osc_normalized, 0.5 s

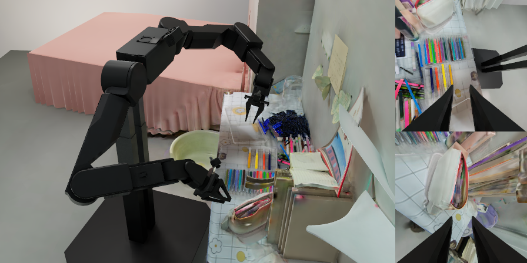R 489 -273 143, 77 11 -63, 63 -32 71, 34. L 473 152 195, -14 -58 -81, -98 -1 17, 29. Base. Camera 718 -1202 1067, -27 78 -56, 94 33 0

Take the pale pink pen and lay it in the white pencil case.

[-0.092, -0.015, 0.080, 0.000, -0.007, 0.012, 0.30, 0.000, 0.000, 0.000, 0.000, 0.000, 0.000, 0.40, 0.000, 0.000, 0.000]
